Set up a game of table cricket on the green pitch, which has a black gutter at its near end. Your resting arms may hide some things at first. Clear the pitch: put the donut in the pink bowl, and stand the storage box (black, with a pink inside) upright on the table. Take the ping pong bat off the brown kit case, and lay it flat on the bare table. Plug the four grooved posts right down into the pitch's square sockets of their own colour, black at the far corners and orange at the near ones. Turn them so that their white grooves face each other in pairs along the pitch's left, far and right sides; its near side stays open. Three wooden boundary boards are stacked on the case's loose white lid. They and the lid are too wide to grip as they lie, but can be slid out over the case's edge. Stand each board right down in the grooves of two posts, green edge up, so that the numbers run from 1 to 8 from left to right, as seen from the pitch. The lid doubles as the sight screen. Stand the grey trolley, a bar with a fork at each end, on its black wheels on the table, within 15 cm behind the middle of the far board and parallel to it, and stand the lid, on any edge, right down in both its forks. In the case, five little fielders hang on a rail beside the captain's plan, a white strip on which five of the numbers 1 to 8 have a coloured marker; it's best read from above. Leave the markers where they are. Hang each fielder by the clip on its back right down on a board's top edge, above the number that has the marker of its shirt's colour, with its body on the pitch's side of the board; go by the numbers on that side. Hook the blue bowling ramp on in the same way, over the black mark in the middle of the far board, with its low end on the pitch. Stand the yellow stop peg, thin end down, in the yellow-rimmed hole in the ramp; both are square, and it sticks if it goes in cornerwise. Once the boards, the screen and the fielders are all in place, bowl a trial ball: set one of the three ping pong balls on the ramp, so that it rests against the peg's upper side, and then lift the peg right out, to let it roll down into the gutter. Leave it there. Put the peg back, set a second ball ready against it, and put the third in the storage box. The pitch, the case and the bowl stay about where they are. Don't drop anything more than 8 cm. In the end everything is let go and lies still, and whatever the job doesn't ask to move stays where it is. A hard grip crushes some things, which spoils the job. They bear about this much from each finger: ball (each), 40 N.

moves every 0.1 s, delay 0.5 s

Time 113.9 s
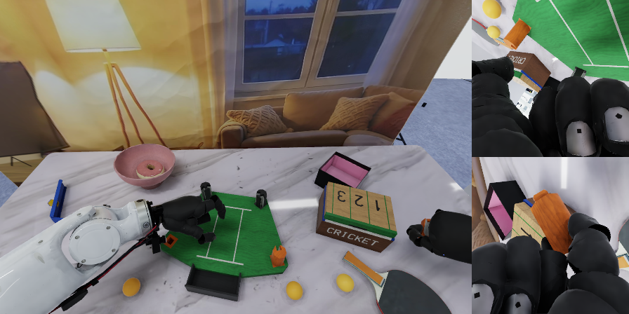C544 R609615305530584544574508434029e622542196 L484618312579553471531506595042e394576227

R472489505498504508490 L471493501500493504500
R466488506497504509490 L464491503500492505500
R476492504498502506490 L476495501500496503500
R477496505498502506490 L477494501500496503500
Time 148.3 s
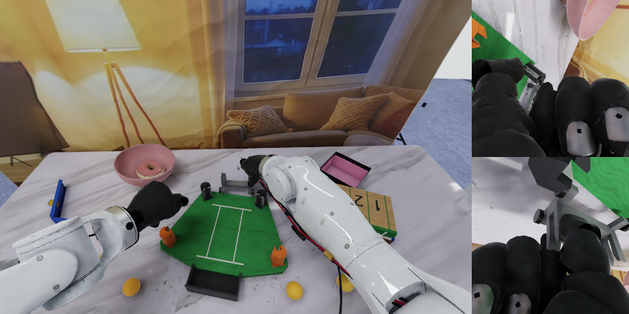C544 R510635362474597504486500401017e559580253 L454613323491590543552468579031e383564221

R499506503500502500490
R498505503
R498502502
hold
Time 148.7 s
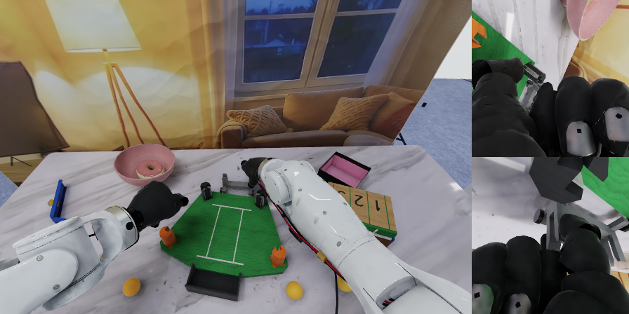C544 R510638364474597505483500401017e556579254 L454613323491590543552468579031e383564221

hold
hold
R499500500500500500529
R499500500500500500529
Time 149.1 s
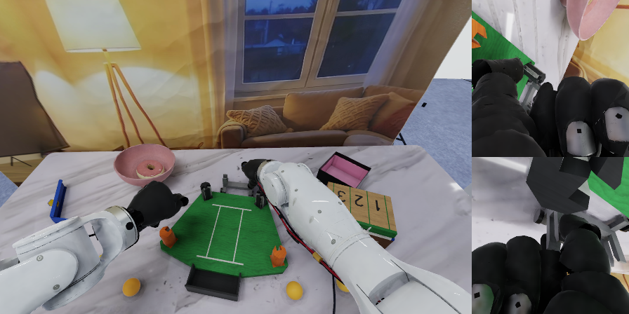C544 R511640365474597505481500402017e555579255 L454613323491590543552468579031e383564221

R499500500500500500519
hold
hold
hold
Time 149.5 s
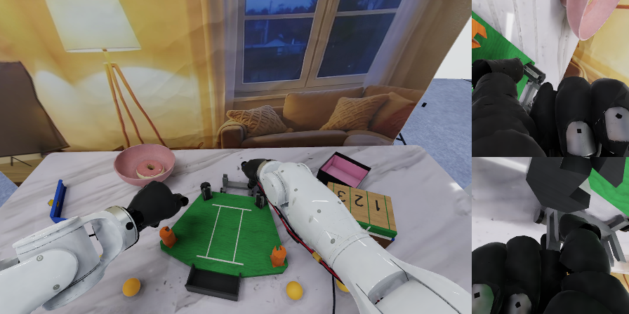C544 R510640365474597505481500402020e554579255 L454613323491590543552468579031e383564221

hold
hold
hold
hold
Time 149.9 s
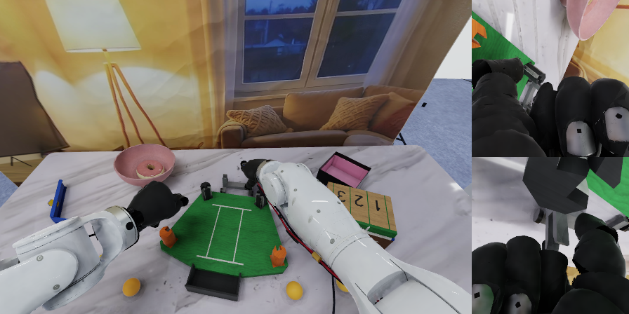C544 R510640365474597505481500402039e556579254 L454613323491590543552468579031e383564221

hold
R508483497500503502500
R515465494500505504500
R527470492501508507500
R533485489501511508500
R533496487500511507500
R531495488500510507500
R533493487500511508500
R532494488500511507500
R532494488500510507500
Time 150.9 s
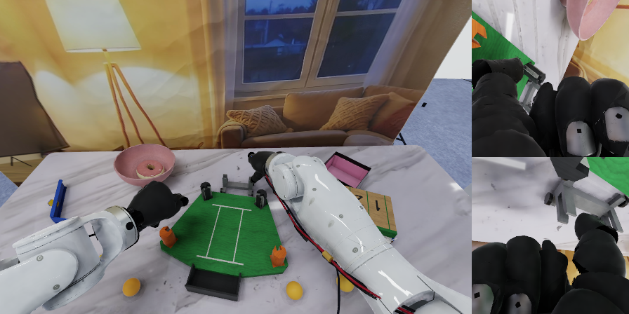C544 R519629362467594509470499404039e562583248 L454613323491590543552468579031e383564221

R533493487500511508500
R533494488499511506500
R532494487499510507500
R534492487500511508500
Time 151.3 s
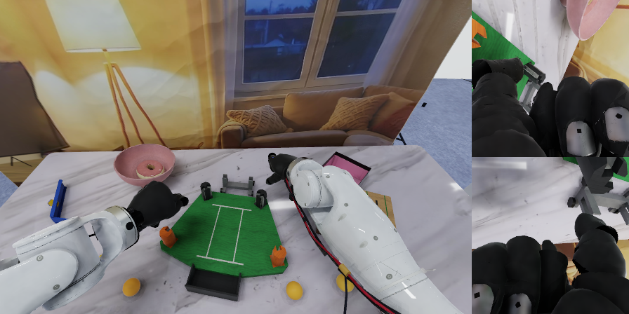C544 R531627357459590515457496410039e568588239 L454613323491590543552468579031e383564221

R533493488500511506500
R532493488500510507500
R533492488500511508500
R534494488500511506500
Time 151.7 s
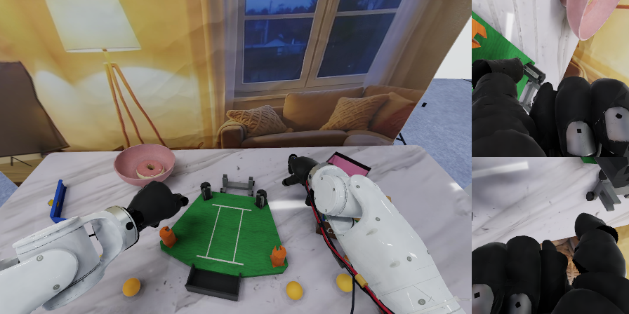C544 R542623353452585521445490417039e572591231 L454613323491590543552468579031e383564221

R532493488500510507500
R534492487500511508500
R533492488500510506500
R531493488500510506500
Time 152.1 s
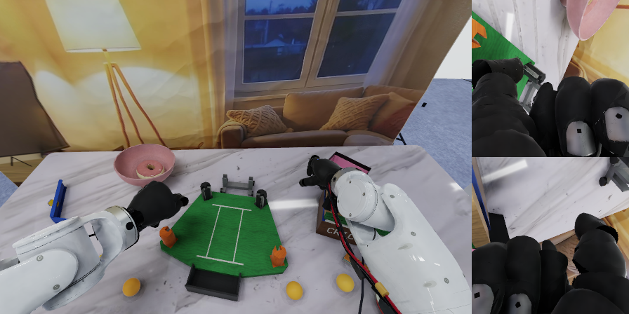C544 R553620349448581528435484425039e574592224 L454613323491590543552468579031e383564221

R530493489500510507500
R527494490500509506500
R519495492500507504500
R514501494500505503500
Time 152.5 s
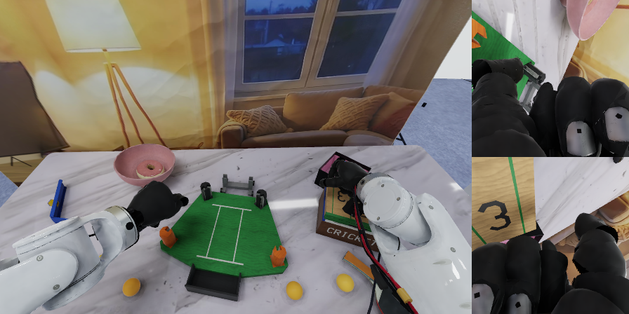C544 R567617344445574537426477437039e575594217 L454613323491590543552468579031e383564221

R511505495500504503500
R511507495500503503500
R509507496500503502500
R509506496500503502500
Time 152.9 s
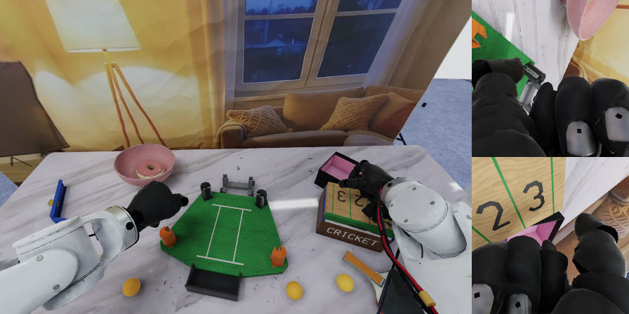C544 R578614340444570545421471447039e575594214 L454613323491590543552468579031e383564221

R507505497
R508505497500502501500
R507505497500503502500
R505504497
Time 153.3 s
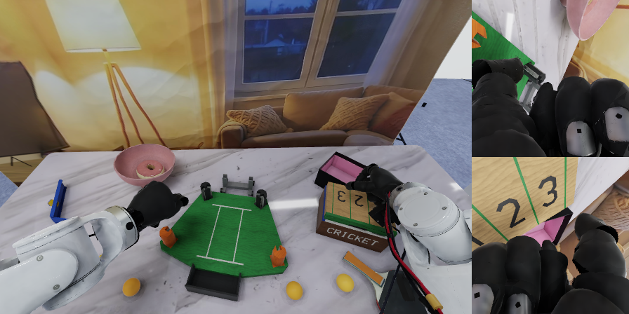C544 R581616338444568548419468450039e574595212 L454613323491590543552468579031e383564221

R503502498
R502501499
hold
hold
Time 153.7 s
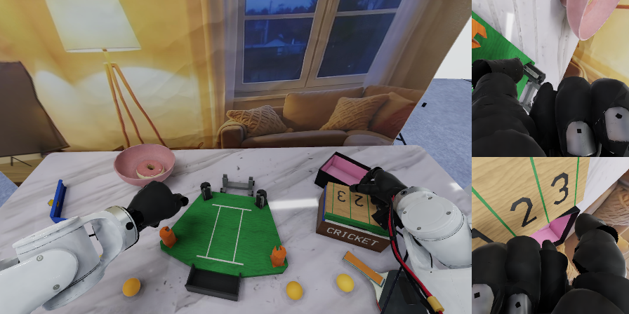C544 R584618338444566549419467452039e574595211 L454613323491590543552468579031e383564221

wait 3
R500505500500500500460
R499510500500500500460
R499513499499500500494
R498513499
R497511497
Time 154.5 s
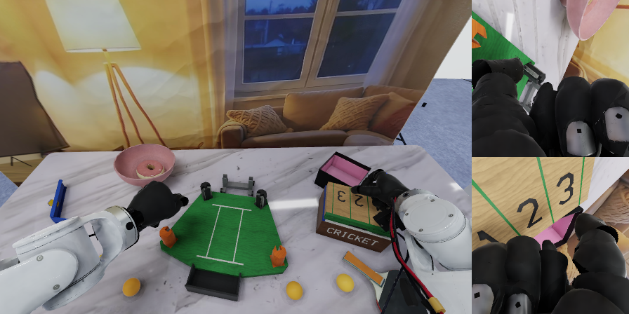C544 R584619337444566550419466453039e573595211 L454613323491590543552468579031e383564221

R495509494
R495508493
R495507493
R494507487
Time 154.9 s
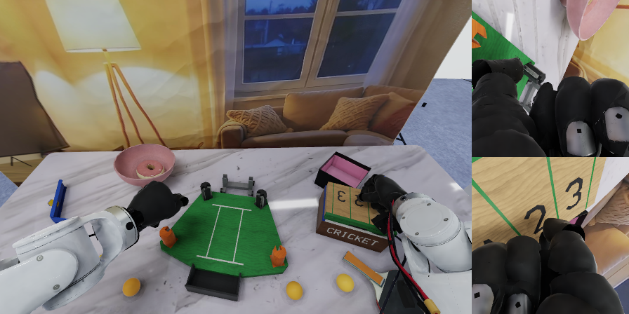C544 R585623337444566550418466453000e572595210 L454613323491590543552468579031e383564221

R492507481
R492507480
R493507482
R494507485
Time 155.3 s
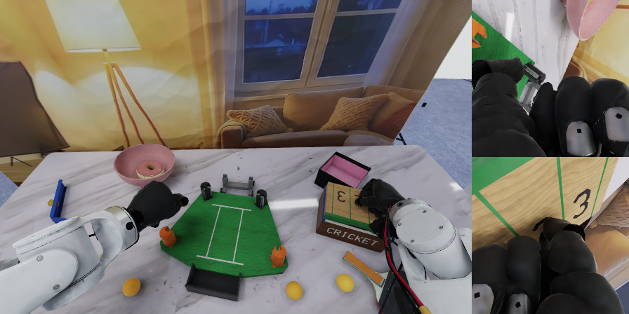C544 R584624335444566551418467453000e571596207 L454613323491590543552468579031e383564221

R496506490
R497506491
R496506490
R496506490
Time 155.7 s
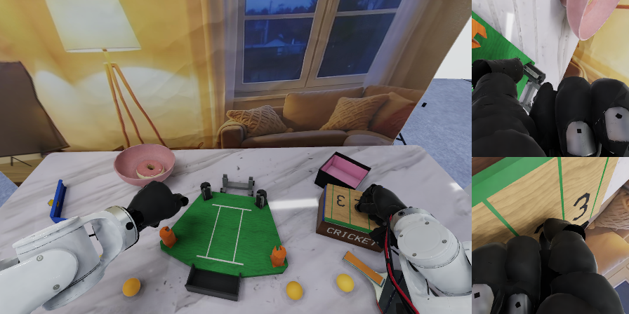C544 R581624330444566551418467453000e570596202 L454613323491590543552468579031e383564221

R496506490
R496506490
R497506492
R498506495
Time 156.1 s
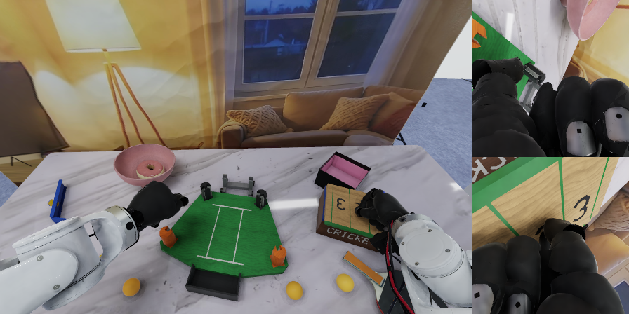C544 R580624327444566551418467453000e570596199 L454613323491590543552468579031e383564221

R498506496
R498506496
R498506497
R498506497
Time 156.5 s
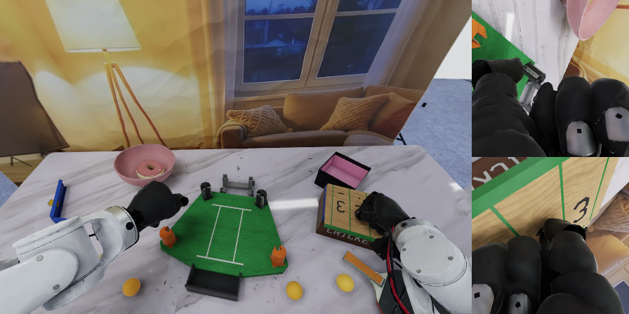C544 R580624324444566551418467453000e569596197 L454613323491590543552468579031e383564221

R498506497
R499506497
R499506497
R498489497
R499472497
R500475500
R501488502
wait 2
Re515495498
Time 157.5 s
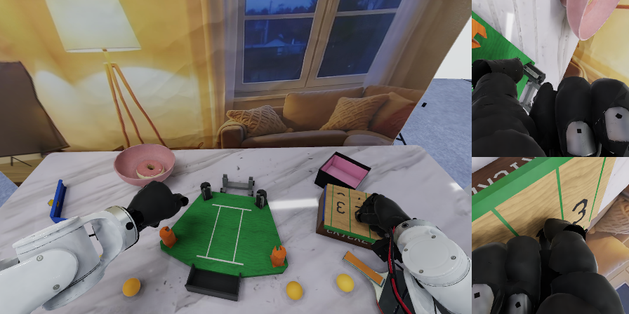C544 R579621323443566549419464454000e569596196 L454613323491590543552468579031e383564221

Re529490497
Re534487496
R499502499e535485498
R500502498e538482499
R501503498e540478501
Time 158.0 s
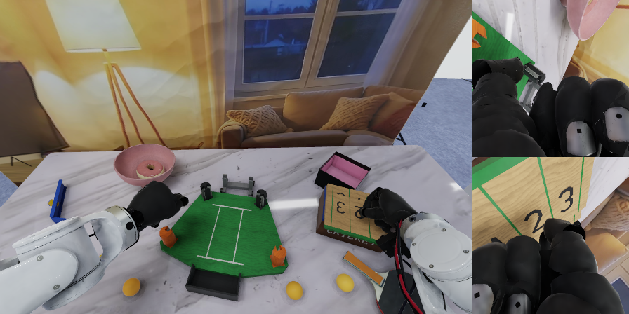C544 R579618324443565550419465453000e573595197 L454613323491590543552468579031e383564221

R501503498e542475503
R502504497e542473505
R502505497e541470506
R503505497e539468509
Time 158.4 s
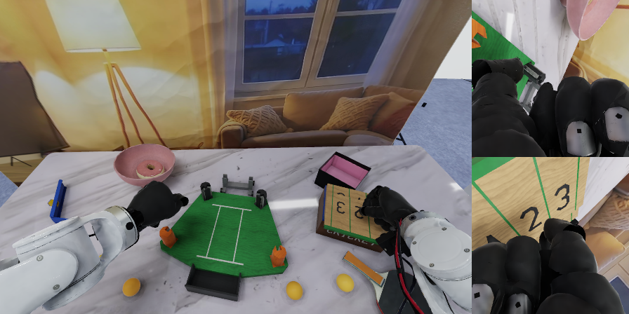C544 R579617324443565550419466452000e584590196 L454613323491590543552468579031e383564221

R504504497e538467511
R505503497e536465513
R504503497e534463515
R505503497e532462517
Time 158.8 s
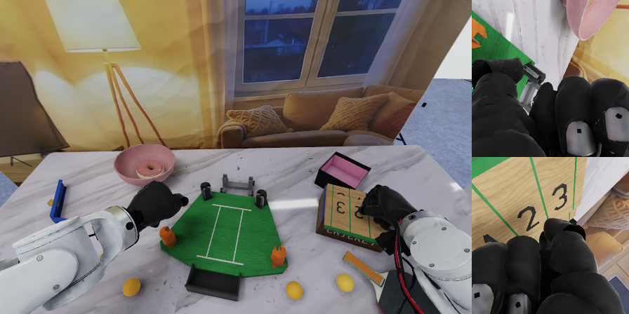C544 R578617324443565550419466452000e596583197 L454613323491590543552468579031e383564221

R505503497e529461518
R507503497e526460520
R508503497e520467516
R510503496
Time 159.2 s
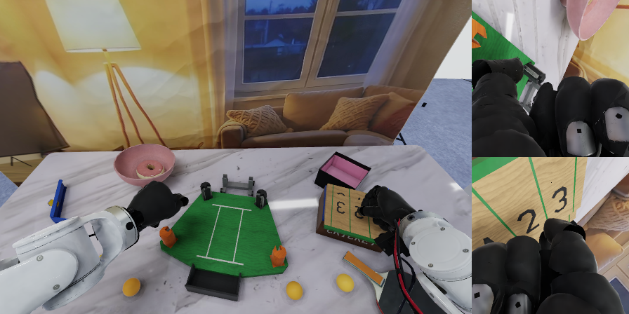C544 R578617324443565549419466452000e606574201 L454613323491590543552468579031e383564221

R509503496
R507502497
R504501499
R502501499
